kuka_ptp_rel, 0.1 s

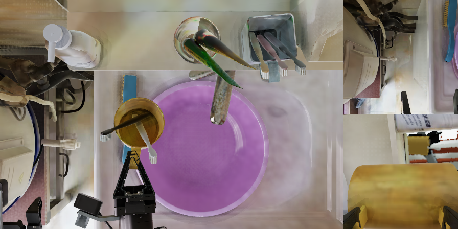R joints 60 96 76 5 55 -71, 352 82 312, 99 7 -15, 16 -9 98, 71. L joints 13 78 99 -84 7 12, 278 294 315, 48 -1 -88, 0 -100 1, 98. Camera 439 0 1137, -1 2 -100, -1 -100 -2

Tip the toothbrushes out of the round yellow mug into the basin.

R: PTP_REL {A1 1.08, A2 -3.19, A3 -4.13, A4 -1.00, A5 -1.62, A6 7.18}
R: GRIP(60.2)
